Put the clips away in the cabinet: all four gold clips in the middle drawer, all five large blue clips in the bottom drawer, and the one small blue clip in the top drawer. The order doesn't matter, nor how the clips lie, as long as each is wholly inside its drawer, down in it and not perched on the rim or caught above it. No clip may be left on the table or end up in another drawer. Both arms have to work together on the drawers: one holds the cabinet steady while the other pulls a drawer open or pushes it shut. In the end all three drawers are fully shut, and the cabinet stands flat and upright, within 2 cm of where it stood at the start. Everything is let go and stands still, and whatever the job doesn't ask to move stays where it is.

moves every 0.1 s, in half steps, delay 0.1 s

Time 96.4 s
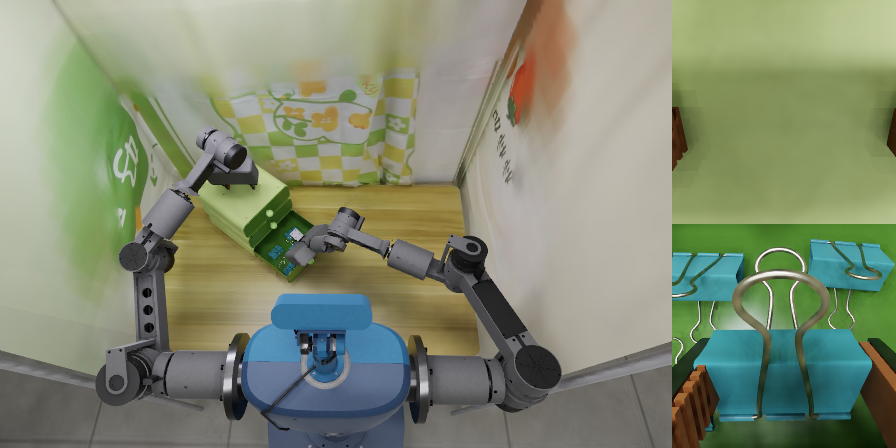C562 R458791387457582538566500575043 L420751416500598521600500499068

R497532497500500500514
R500510497500500500514
R500500500500500500505
hold
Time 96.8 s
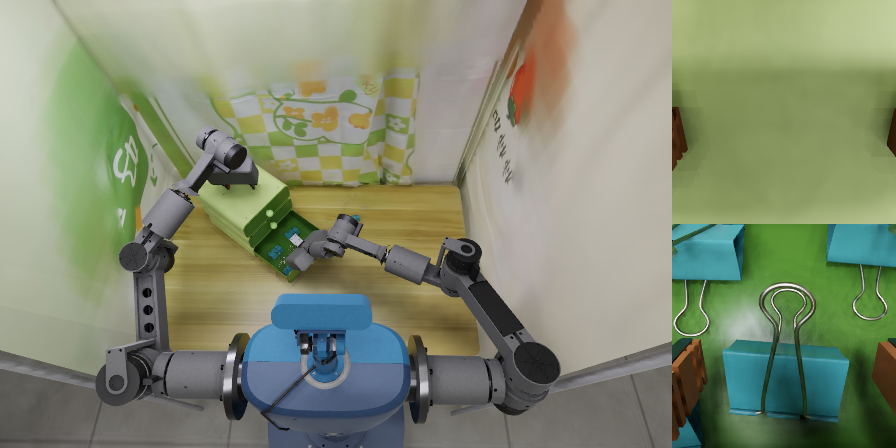C562 R457798386457582537565500576056 L420751416500598521600500499068

hold
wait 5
R510470496499504501500
R521442493497506500500
R558434519494518497500
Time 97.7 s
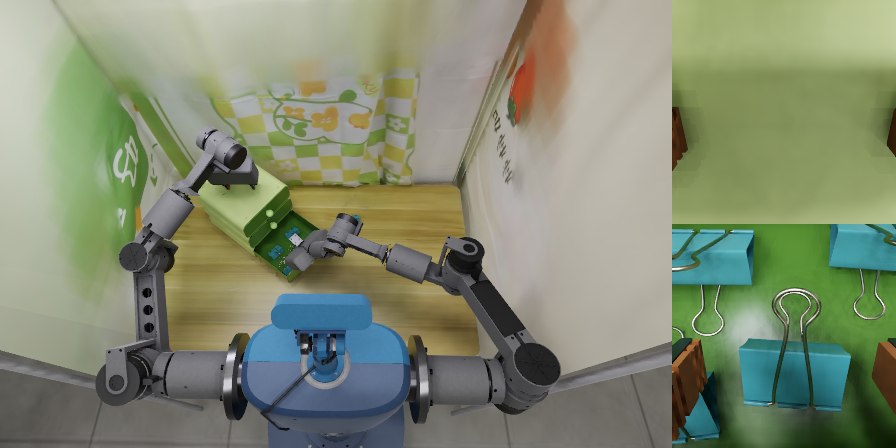C562 R458794385457582537566501575056 L420751416500598521600500499068

R587438541490530496500
R602460562490536496500
R604482572490538496500
R605492574490540496500
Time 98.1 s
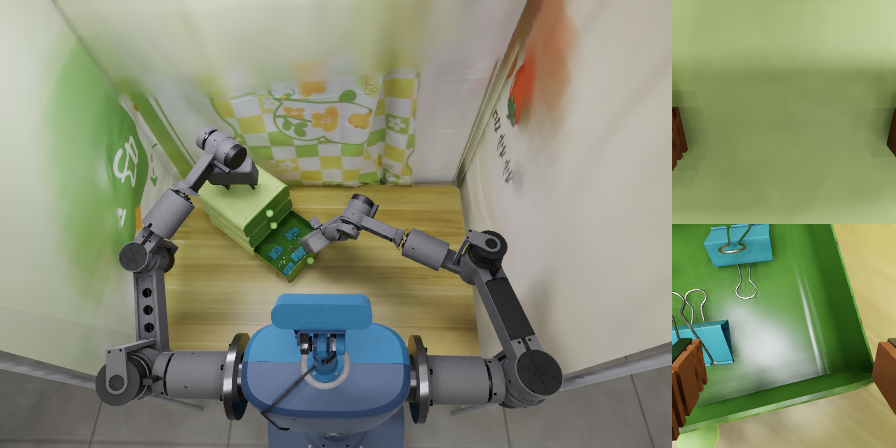C562 R476784394468586540581503558056 L420751416500598521600500499068

R605492574492540497500
R603500575494540497500
R602506574496540496500
R570524549497526497500
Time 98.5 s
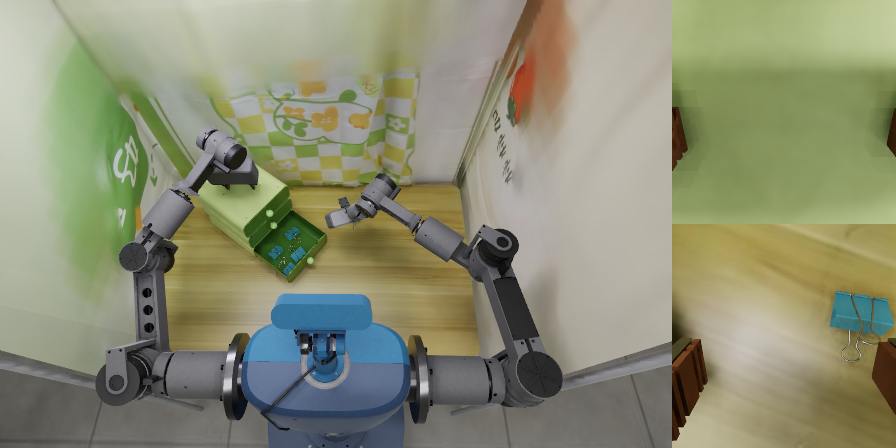C562 R498784410482589542595504531056 L420751416500598521600500499068

R539538526499514499500
R517526512499506499500
R504508504
hold
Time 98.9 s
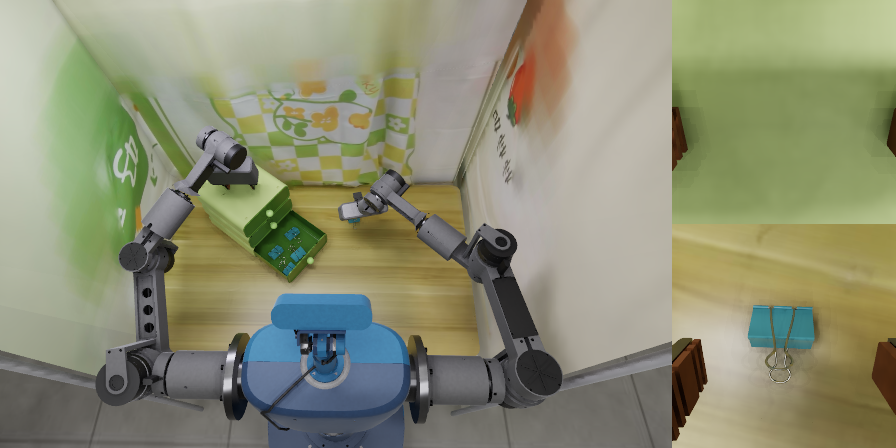C562 R506789416488590543598503521056 L420751416500598521600500499068

hold
hold
R497524503504502499500
R493548507509504497500
R490560507509504497500
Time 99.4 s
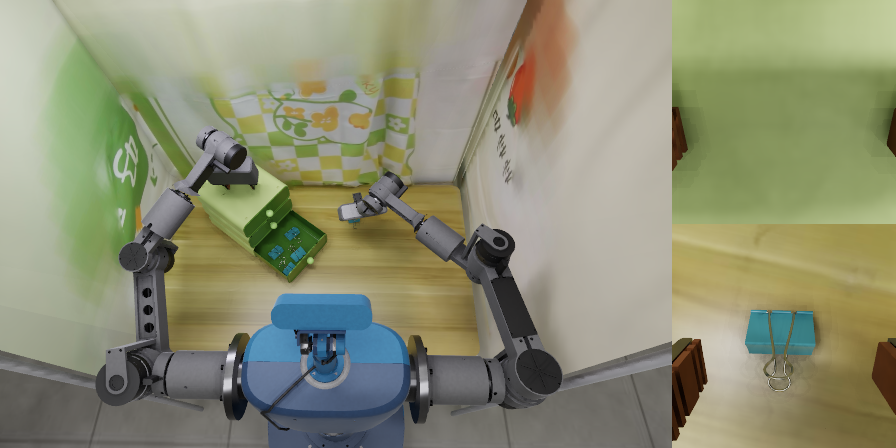C562 R506792417489589545598502520056 L420751416500598521600500499068

R490562510509504497500
R493554510504502499500
R496546507
R499526504500500500466
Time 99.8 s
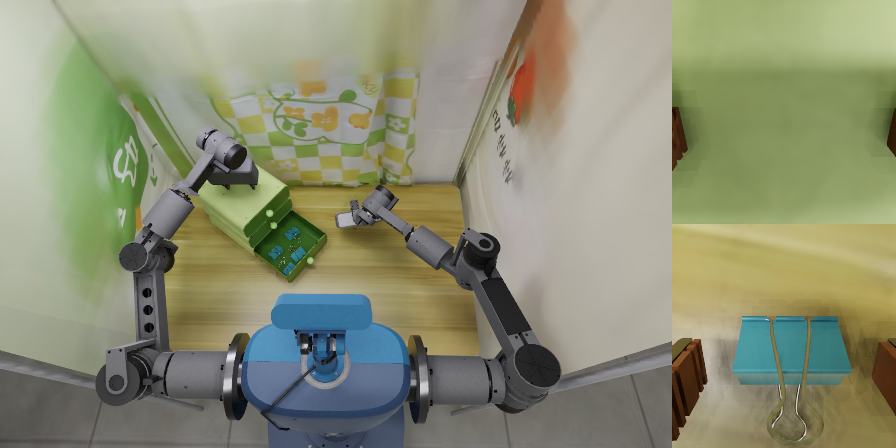C562 R504803419491587549598500518056 L420751416500598521600500499068

R499508499500500500466
R500500500501500499486
R500500500500500500486
R500500500500502500486
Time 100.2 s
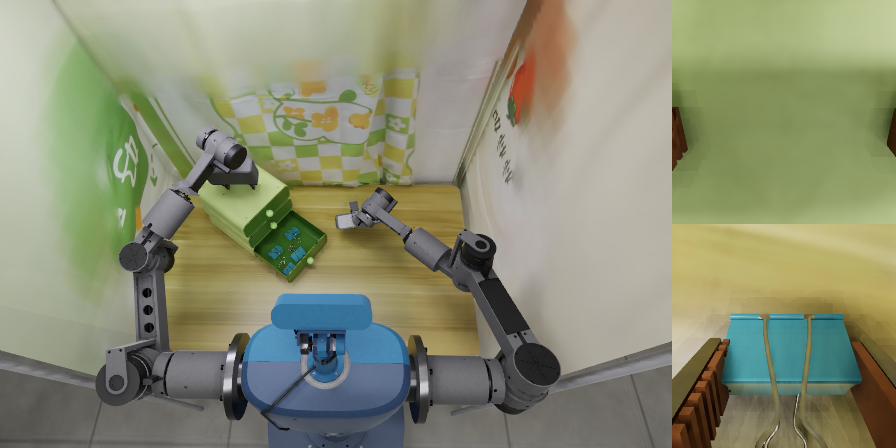C562 R504805419492586550598499518038 L420751416501598521600500499068

hold
hold
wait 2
R499468499500496500490
R496438499500492500490
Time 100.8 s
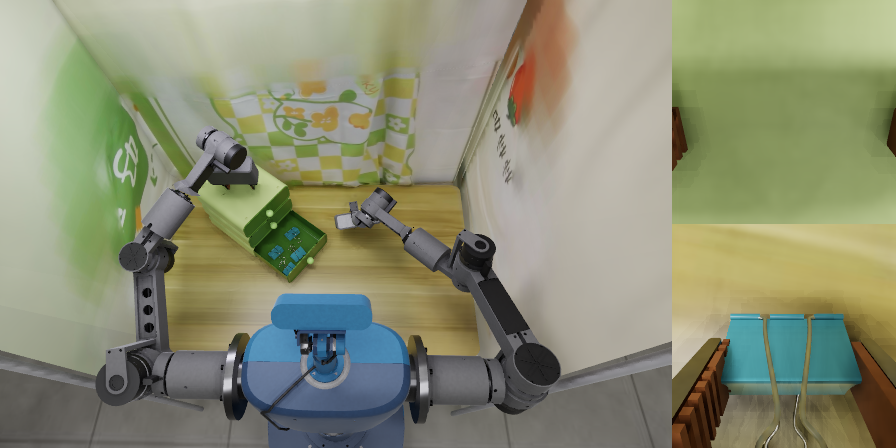C562 R504804419492587549598499518038 L420751416501598521600500499068

R466422483500478503490
R437418461500464503490
R416432448501456504490
R405448442501454504490
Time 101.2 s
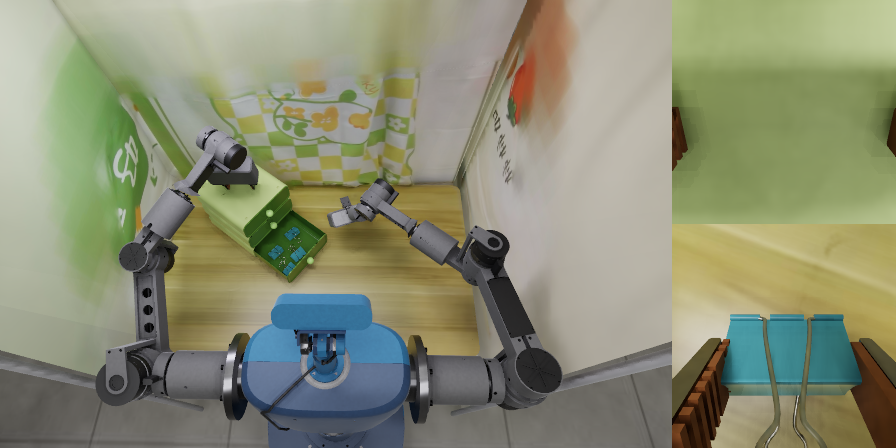C562 R494789413481586547593500538038 L420751416501598521600500499068

R402452439504454504490
R401452438508454506490
R410480445508458506490
R422506451508464506490
